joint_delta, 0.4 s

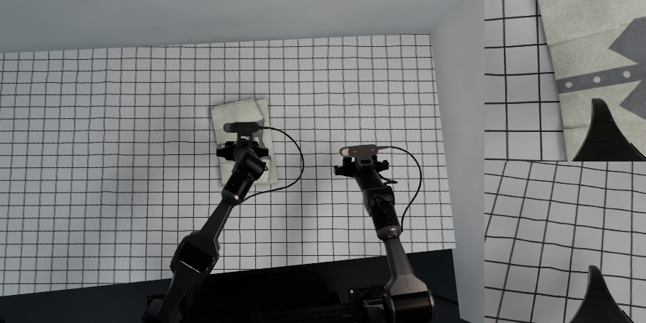R joints 6 93 -64 3 25 1, 433 -255 167, 63 5 -78, 7 -100 0, 41. L joints -36 131 -120 18 68 -35, 478 69 126, 40 11 -91, -2 -99 -13, 41. Camera 240 65 1461, 14 0 -99, -4 -100 0

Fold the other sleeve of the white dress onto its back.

R500500500500500500501 L595366697442370623501
